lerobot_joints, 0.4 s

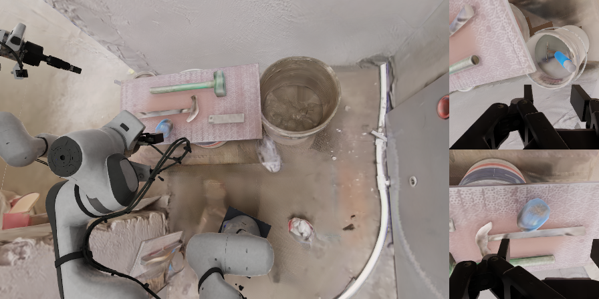R joints 23 -45 33 -143 24 122 17, 216 -94 499, 25 24 -94, -42 90 12, 89. L joints -27 -48 23 -160 -19 127 2, 350 349 438, 15 -57 -81, 7 82 -56, 48. Camera 225 -518 1149, 7 25 -97, 39 -90 -20
{"right_j1.pos": 22.8, "right_j2.pos": -45.3, "right_j3.pos": 33.0, "right_j4.pos": -142.6, "right_j5.pos": 23.9, "right_j6.pos": 121.7, "right_j7.pos": 17.0, "right_grip.pos": 100, "left_j1.pos": -26.8, "left_j2.pos": -48.3, "left_j3.pos": 23.5, "left_j4.pos": -159.5, "left_j5.pos": -19.4, "left_j6.pos": 127.2, "left_j7.pos": 1.7, "left_grip.pos": 54}

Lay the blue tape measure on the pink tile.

{"right_j1.pos": 23.0, "right_j2.pos": -45.4, "right_j3.pos": 32.6, "right_j4.pos": -142.3, "right_j5.pos": 24.5, "right_j6.pos": 120.9, "right_j7.pos": 16.4, "right_grip.pos": 100, "left_j1.pos": -26.8, "left_j2.pos": -48.3, "left_j3.pos": 23.5, "left_j4.pos": -159.5, "left_j5.pos": -19.4, "left_j6.pos": 127.2, "left_j7.pos": 1.7, "left_grip.pos": 54}
